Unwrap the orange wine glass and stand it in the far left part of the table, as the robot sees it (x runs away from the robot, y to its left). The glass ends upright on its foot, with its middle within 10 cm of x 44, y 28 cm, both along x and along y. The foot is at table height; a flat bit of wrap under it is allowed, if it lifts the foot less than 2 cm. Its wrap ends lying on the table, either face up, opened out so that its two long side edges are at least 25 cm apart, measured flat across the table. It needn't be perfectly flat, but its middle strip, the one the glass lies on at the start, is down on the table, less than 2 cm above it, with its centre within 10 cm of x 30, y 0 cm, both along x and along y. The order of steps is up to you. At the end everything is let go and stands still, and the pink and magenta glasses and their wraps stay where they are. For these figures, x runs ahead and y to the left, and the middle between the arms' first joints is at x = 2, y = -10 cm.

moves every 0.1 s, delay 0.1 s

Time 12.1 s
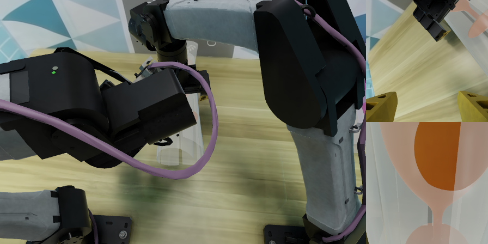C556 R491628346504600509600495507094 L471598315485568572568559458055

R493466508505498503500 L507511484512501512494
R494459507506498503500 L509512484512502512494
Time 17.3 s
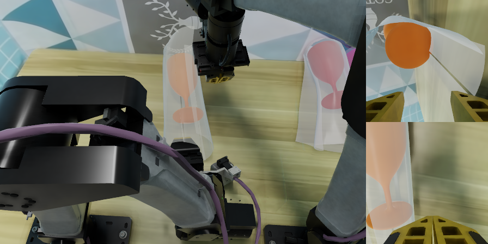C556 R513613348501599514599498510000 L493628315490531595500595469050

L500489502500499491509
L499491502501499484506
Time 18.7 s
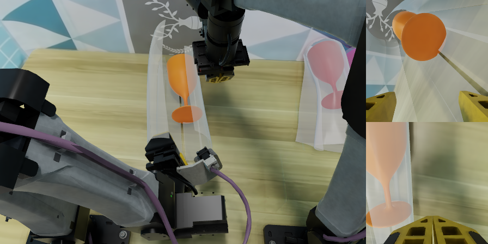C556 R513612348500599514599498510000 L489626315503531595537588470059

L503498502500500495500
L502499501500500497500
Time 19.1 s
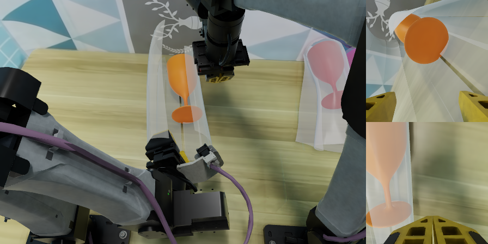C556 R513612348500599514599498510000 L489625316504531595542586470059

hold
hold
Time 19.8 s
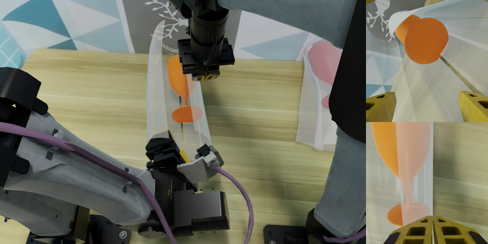C556 R502611347498599517599500511000 L489625316504531595542586470059

R476504500500504498500
R482509499499503497500
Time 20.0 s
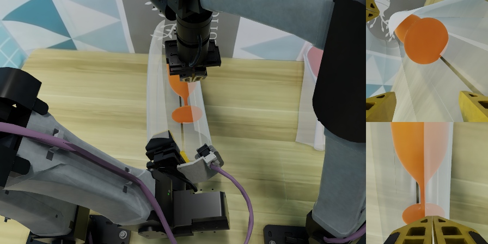C556 R495611348497598518599501510000 L489625316504531595541586470059

R486513498498503497500
R493521499498502497500
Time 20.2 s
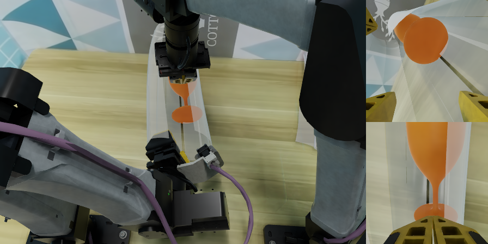C556 R493612347498599517600501509000 L489625316504531595541586470059

R498527499498502497500
R504532499499501497500
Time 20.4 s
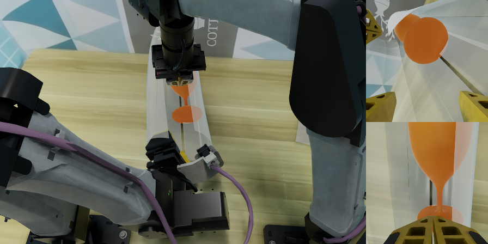C556 R492615347499599516600500508000 L489625316504531595541586470059

R508537500
R521533502
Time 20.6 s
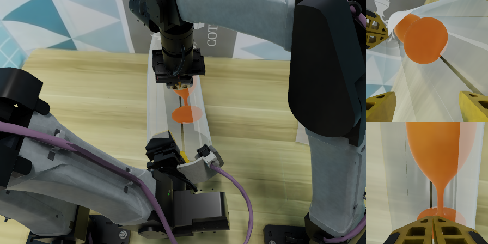C556 R493619346500599515600499508000 L489625316504531595541586470059

R531524504
R539515507
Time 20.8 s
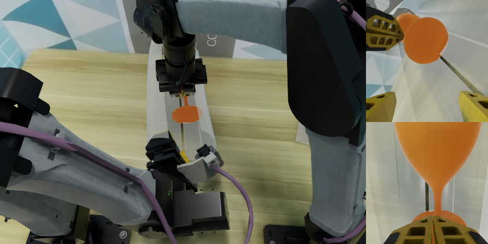C556 R496626346502599512600497507000 L489626316504531595541586470059

R542506508502499501500
R538505507501497502500
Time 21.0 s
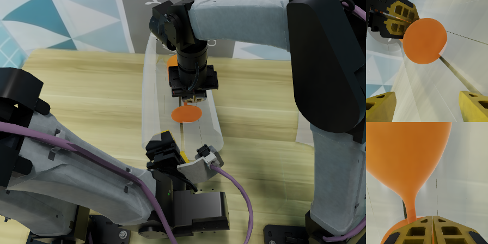C556 R504629347503599511600496505000 L489626316504531595541586470059

R535510505498496502500
R532519502496496502500
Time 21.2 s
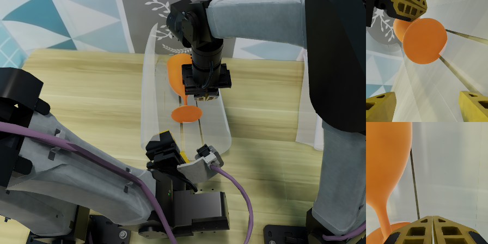C556 R510629348503599511600497504000 L489626316504531595541586470059

R531524500495496501500
R528524499496495501500 L502495502496496495484
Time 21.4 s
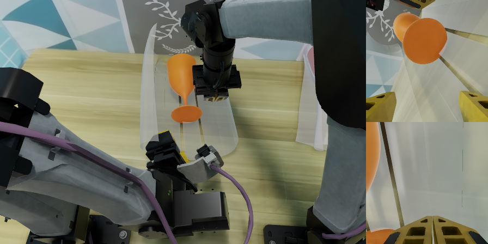C556 R516633349503600508600497504000 L489626316504531595541586470059

R525524499498495501500 L505491503491491491484
R522522498499495501500 L508487505487487486474
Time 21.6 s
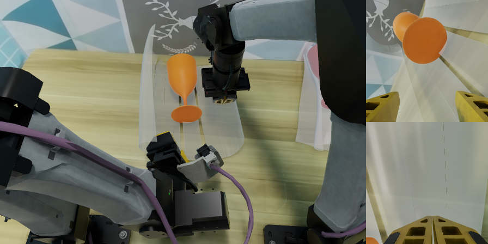C556 R520636349502600507600497504000 L490625316501533594543585469044

R520519498499496501500 L508485504485486484483
R512512499500496501500 L503487503484485485475
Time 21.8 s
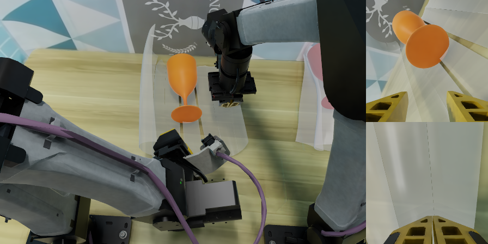C556 R524639349502600506600497505000 L493622318498539592553578468028

R506507499500497501500 L500489502483485485483
R502505497500497501500 L499490502482485485485
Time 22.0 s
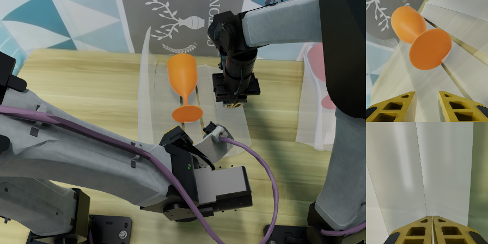C556 R525639350502600507600498506000 L494620319495546589561572466012

R502505495 L499491501482485485494
R502505494 L498492501482485485494
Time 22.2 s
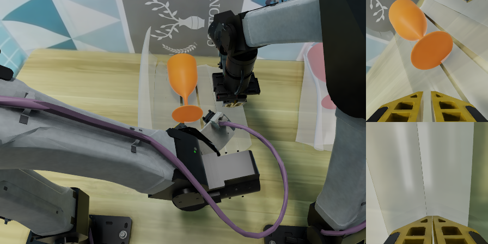C556 R525639350501600508600498506000 L494618320492554584569564466002

R503504494 L498493501482485484500
R502503494 L496493501482485484500
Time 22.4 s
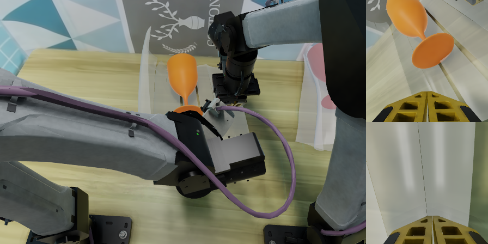C556 R525640350501600508600498507000 L494617321489561578575556466000

R502503494 L497492501482485484500
R502503495 L494494500483485483500
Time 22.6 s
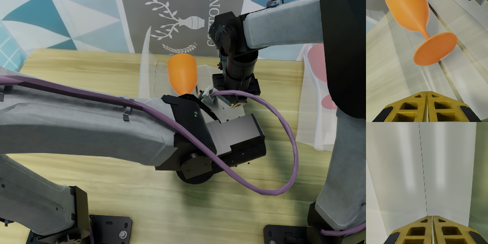C556 R524640350500600509600499508000 L494616322488568572582548469000

R502502496 L490497500483485483500
R502502496 L477504500483486483500
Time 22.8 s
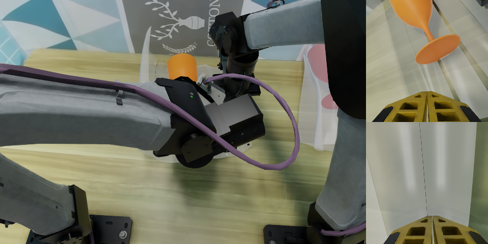C556 R524640350500600509600499508000 L492616323487574566588539472000

R502502496 L469509500483486483500
R502502496 L477508497487491487500
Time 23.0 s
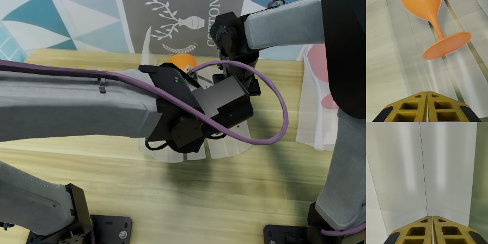C556 R524640350500600509600499508000 L487617325488580559593529479000

R502502496 L476514495487493488500
R502502496 L476518496487494488500
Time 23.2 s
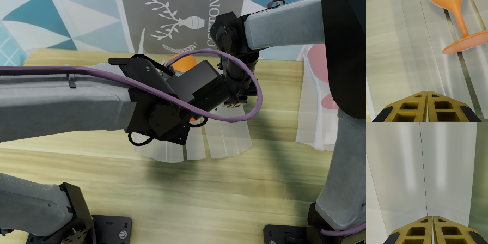C556 R524640350500600509600500508000 L482618324489584553596523482000

R502502496 L477516497489495489500
R501502496 L478518496489495488500
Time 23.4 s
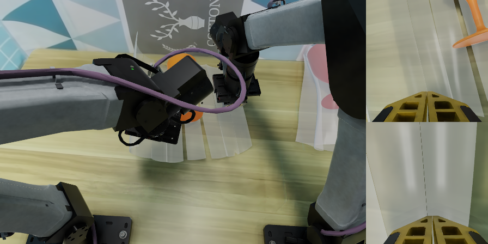C556 R524640350500600509600500508000 L475622324489588547598518489000

R501502496 L481520495489495486500
R502502497 L484518496491496488500
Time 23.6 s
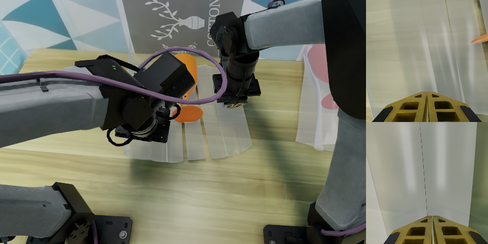C556 R524640350500600509600500508000 L471625324492591541599512492000

R501502497 L483519496493498490500
R501501497 L484520498495500490500
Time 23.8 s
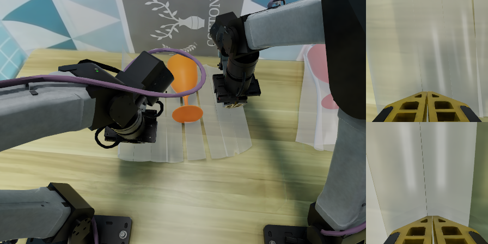C556 R525640350500600509600500508000 L467628323494593537600508496000

R501501497 L486518499496501492500
R501501497 L482517500498503494500
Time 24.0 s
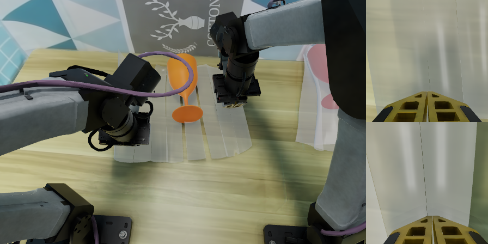C556 R525640350500600509600500508000 L462632322495594533600506500000

R501502497 L480515503501505494500
R501501497 L483511503502504495500
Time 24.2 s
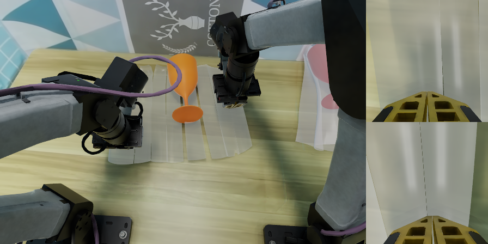C556 R525640350500600509600499508000 L458635322496595531600504501000

R501501497 L481505505503506497514
R501501498 L480500508503507497506
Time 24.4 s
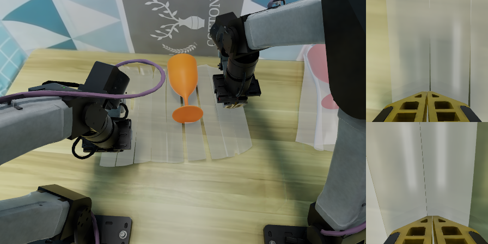C556 R525640350500600508600499508000 L454637322497595531600503501003

R504484498499500499514 L482486513503506497508
R508467498499500499506 L489473515502507498500
